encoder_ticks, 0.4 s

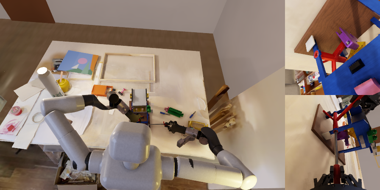R joints -40 83 6 -107 -18 -49 -9, 329 -201 57, 36 91 -22, 44 4 90, 14. L joints -121 40 125 -111 123 9 50, 280 -17 136, -29 -64 -71, 70 -64 30, 11. Camera -195 -36 1152, 57 1 -82, 6 -100 3
1592,2989,2114,826,1841,1494,1947,14,666,2508,3466,784,3443,2155,2617,11

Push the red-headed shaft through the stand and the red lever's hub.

1633,2999,2063,809,1842,1521,1942,0,666,2508,3466,784,3443,2155,2617,0
